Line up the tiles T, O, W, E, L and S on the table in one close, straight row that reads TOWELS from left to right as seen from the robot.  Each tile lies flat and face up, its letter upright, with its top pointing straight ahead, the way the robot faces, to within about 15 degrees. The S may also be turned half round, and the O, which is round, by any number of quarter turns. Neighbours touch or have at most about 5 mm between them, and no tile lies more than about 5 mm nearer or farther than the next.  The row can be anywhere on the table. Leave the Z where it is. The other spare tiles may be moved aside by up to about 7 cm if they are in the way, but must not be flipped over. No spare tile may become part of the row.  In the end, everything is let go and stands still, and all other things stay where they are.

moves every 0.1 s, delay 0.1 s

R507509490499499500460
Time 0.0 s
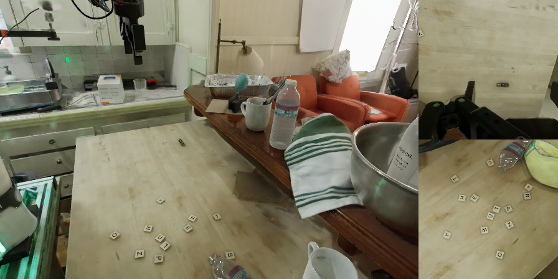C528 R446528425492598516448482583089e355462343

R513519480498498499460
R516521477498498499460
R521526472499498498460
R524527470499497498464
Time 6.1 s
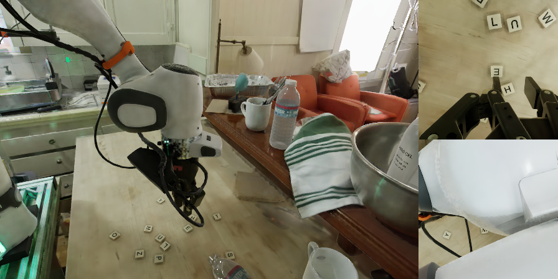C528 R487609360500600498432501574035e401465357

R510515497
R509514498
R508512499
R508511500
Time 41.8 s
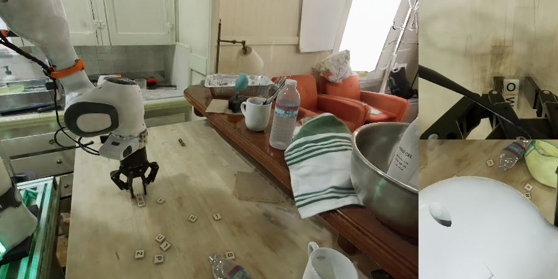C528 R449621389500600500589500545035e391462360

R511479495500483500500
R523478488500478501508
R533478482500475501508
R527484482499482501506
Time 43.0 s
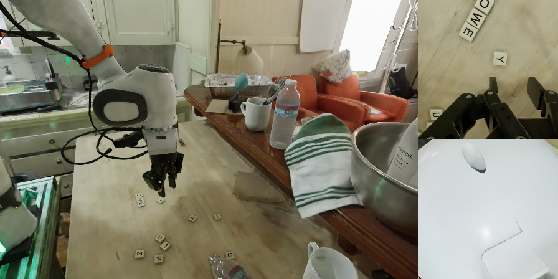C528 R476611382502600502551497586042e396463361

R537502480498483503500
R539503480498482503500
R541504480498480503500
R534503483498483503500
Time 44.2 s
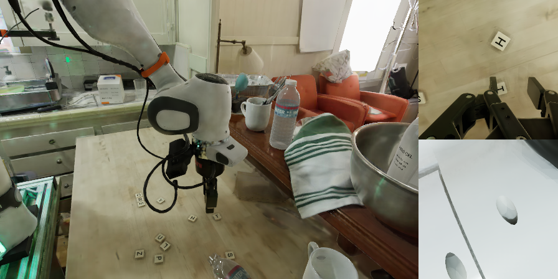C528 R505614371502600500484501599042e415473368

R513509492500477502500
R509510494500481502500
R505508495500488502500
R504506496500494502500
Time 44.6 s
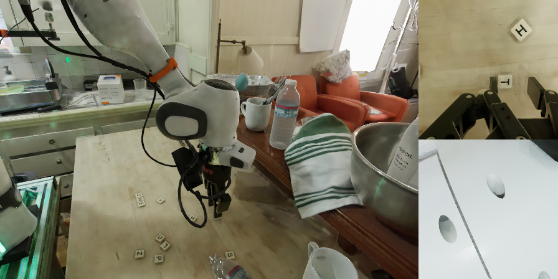C528 R508617370501600500464501593042e418475368

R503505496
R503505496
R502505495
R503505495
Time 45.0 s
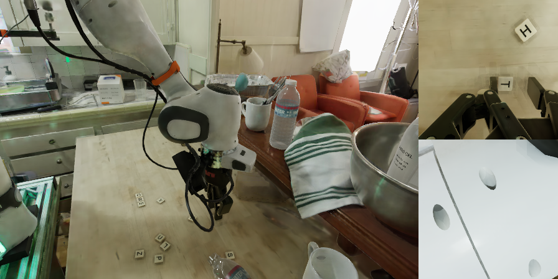C528 R508619370500600500461500592042e420476369

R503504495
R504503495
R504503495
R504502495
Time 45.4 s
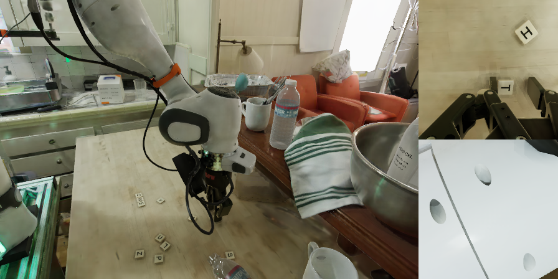C528 R508620370500600500461500592042e421477369

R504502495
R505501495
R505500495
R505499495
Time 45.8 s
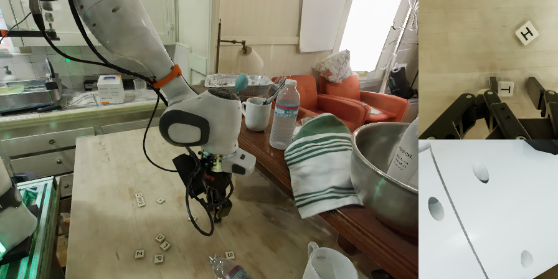C528 R508621370499600500461500592042e421477369

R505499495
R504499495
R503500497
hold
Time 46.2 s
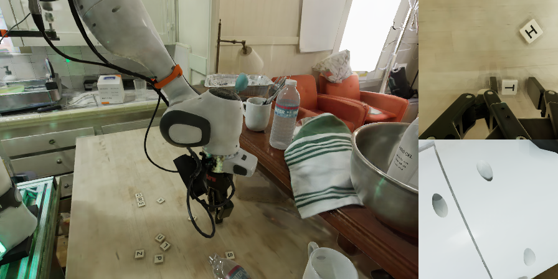C528 R509621369500600500462500592042e422478369

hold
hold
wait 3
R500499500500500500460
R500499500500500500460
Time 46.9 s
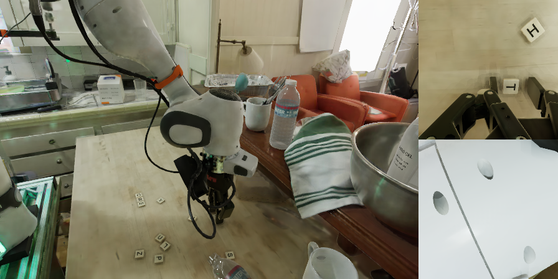C528 R509621369500600500462500592040e422478369

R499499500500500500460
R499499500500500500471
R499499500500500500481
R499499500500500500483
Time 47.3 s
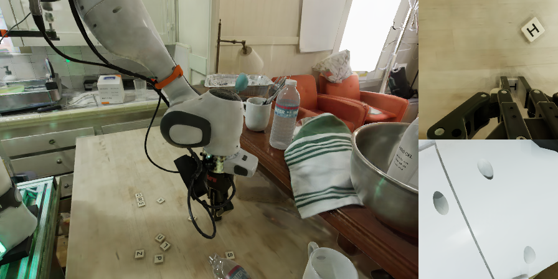C528 R509621369500600500462500592017e422478369

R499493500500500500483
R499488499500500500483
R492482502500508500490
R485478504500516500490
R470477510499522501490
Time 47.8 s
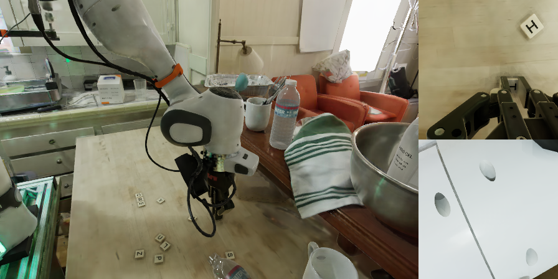C528 R510619369501600500467500594017e420476368

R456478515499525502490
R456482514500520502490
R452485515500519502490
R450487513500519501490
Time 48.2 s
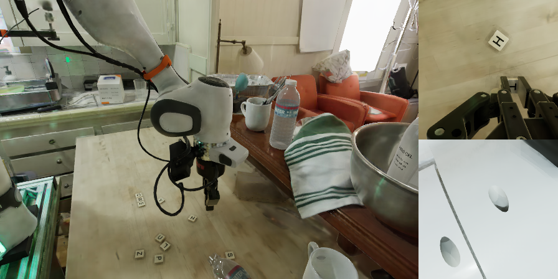C528 R501615374500600500487500599017e413472368

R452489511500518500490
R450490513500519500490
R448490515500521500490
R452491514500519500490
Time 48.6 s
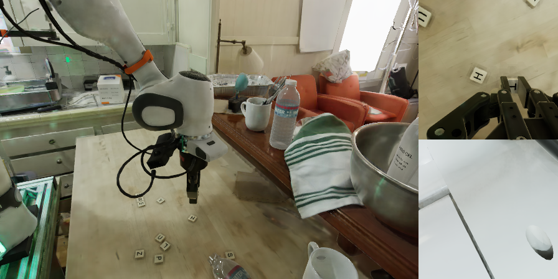C528 R489614378499600499506501600017e406468367

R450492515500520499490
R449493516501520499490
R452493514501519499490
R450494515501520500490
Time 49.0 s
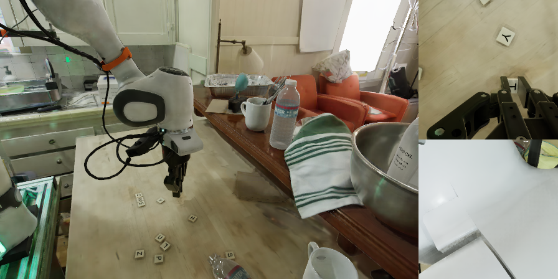C528 R477613383500600499525501597017e399465364

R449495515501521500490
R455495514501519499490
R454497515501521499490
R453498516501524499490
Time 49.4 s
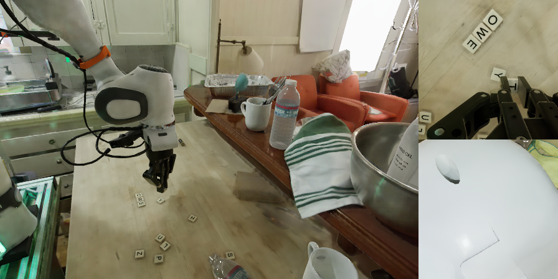C528 R466613388500600499544501590017e393462360

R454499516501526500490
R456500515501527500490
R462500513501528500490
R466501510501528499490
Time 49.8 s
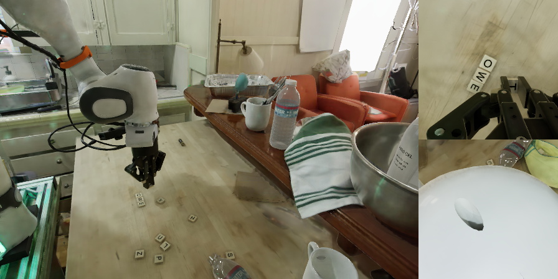C528 R455614393499600499566501575017e388461358

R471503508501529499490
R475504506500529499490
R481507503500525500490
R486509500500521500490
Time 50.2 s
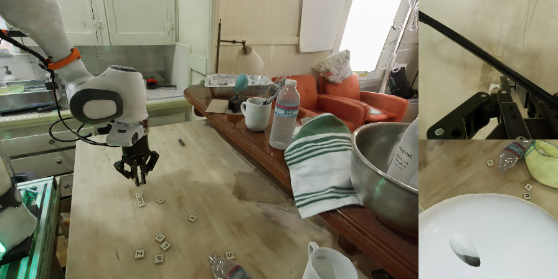C528 R448615396500600500584501554017e387461358

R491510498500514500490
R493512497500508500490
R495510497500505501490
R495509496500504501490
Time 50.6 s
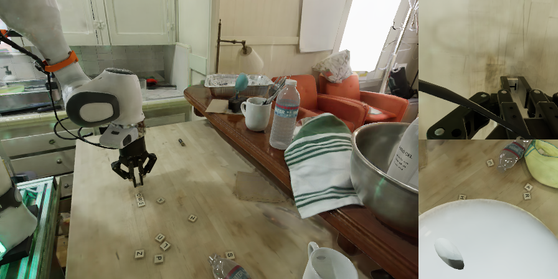C528 R447617396500600500589500546017e387461359

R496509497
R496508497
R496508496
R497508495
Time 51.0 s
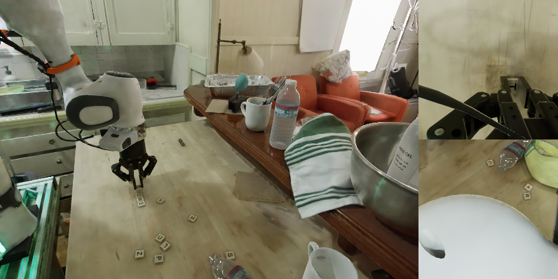C528 R447619395500600500590500544017e389461360

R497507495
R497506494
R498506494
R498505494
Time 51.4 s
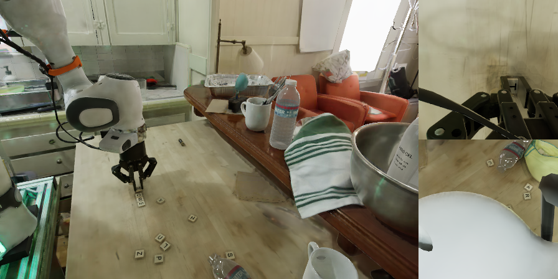C528 R447620395500600500590500544017e390462361

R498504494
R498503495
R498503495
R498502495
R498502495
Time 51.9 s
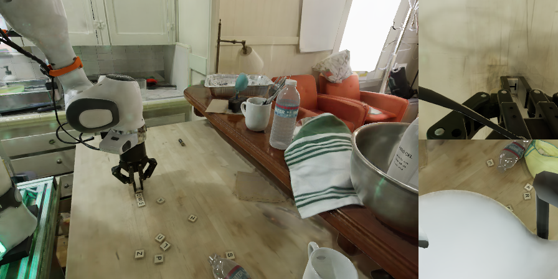C528 R447620395500600500590500544017e390462362

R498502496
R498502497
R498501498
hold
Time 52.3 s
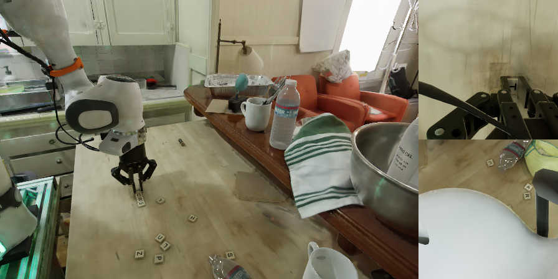C528 R447621394499600500590501543017e391462362

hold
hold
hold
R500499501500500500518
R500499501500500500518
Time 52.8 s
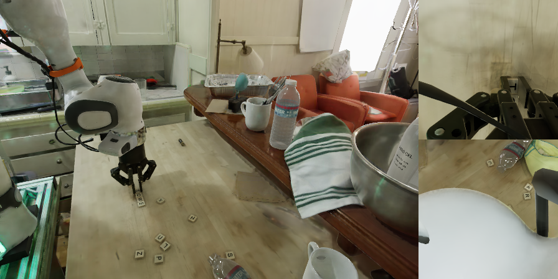C528 R447621393499600500590500543017e391462362

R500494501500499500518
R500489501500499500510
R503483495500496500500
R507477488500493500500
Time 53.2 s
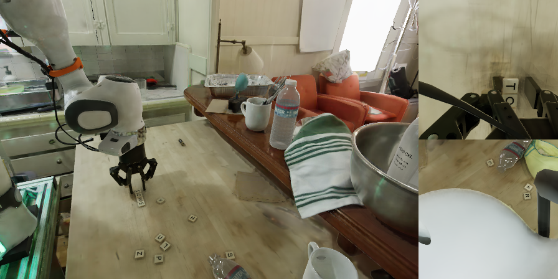C528 R447620394500600501590500544035e390462360

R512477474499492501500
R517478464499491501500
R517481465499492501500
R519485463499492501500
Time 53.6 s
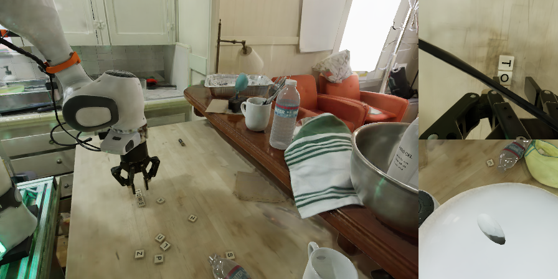C528 R452615386501600501586498551035e387461355

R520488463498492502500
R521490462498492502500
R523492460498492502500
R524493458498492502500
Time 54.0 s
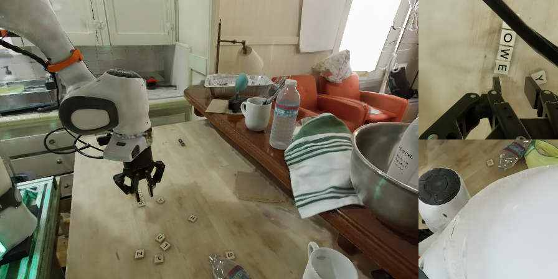C528 R459613375502600502582497557035e386461352

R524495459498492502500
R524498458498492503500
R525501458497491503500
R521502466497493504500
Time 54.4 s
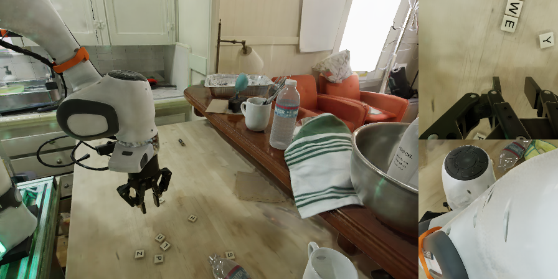C528 R466612363503600502577496563035e388461350

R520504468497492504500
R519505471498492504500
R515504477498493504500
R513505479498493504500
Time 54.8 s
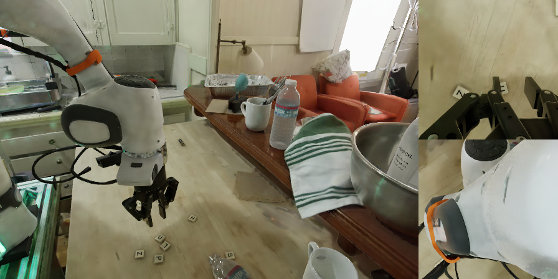C528 R471612354503600501572497569035e392462352

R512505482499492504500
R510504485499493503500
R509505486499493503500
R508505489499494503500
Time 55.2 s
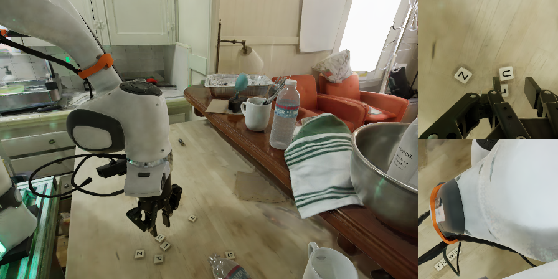C528 R474614349502600500567498574035e396463353

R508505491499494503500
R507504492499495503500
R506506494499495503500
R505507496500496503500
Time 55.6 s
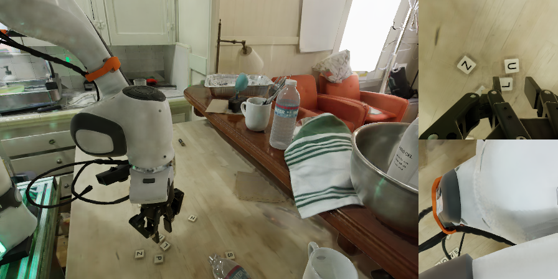C528 R476615346502600500563499578035e398464355

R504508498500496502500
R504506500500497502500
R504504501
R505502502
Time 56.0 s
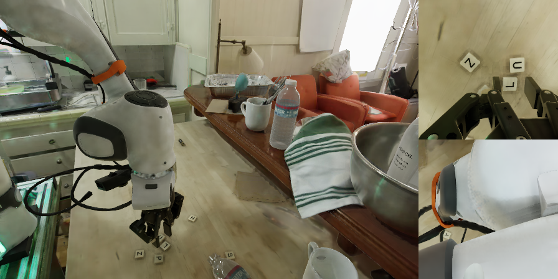C528 R476617345501600500561499579035e400464356

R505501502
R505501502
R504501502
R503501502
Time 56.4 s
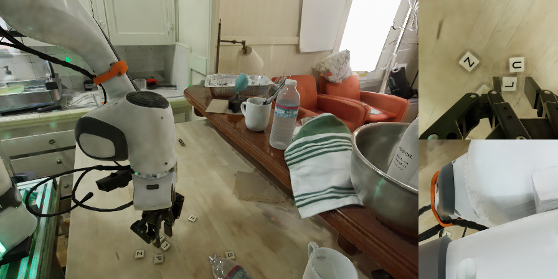C528 R476617346501600500560499580035e401465356

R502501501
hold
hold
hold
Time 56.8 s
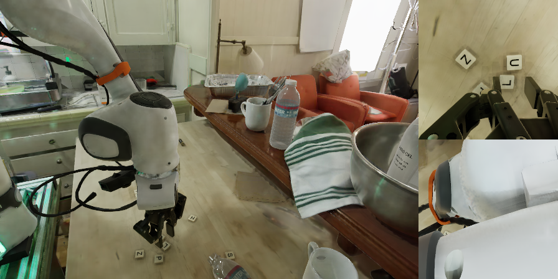C528 R477617346501600500560500580035e402465357

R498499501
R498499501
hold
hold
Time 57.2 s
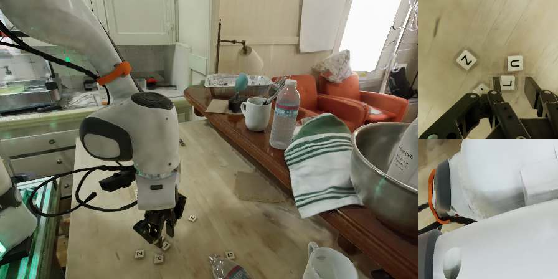C528 R477618346500600500560500580035e402465357

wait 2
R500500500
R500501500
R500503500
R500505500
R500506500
